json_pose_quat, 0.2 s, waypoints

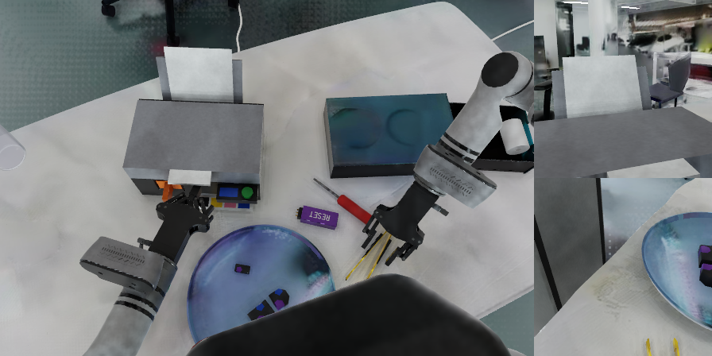R 204 -231 57, -36 59 -72, 85 53 1, 42. L 389 34 103, 78 -59 -23, -60 -80 0, 0. Camera 101 10 725, 40 -14 -91, -34 -94 0
{"right": {"position": [0.204, -0.231, 0.057], "rotation": [0.325, -0.450, -0.811, -0.185], "gripper": 0.042}, "left": {"position": [0.389, 0.034, 0.103], "rotation": [0.198, 0.742, -0.250, 0.589], "gripper": 0.000}}

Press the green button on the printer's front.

{"right": {"gripper": 0.043}, "left": {"position": [0.382, 0.033, 0.102], "rotation": [0.195, 0.745, -0.251, 0.586]}}
